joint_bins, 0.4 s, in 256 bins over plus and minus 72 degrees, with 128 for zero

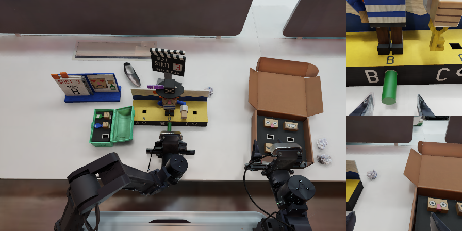R joints -2 17 16 -9 -4 1, 255 -300 197, 98 3 -21, 3 -100 -2, 71. L joints -60 119 49 47 -55 -21, 343 -8 52, 96 -4 -27, -4 -100 2, 36. Camera -2 -3 876, 46 -1 -89, 0 -100 1

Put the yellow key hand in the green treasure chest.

128 128 128 128 128 128 209 119 118 150 91 119 124 109
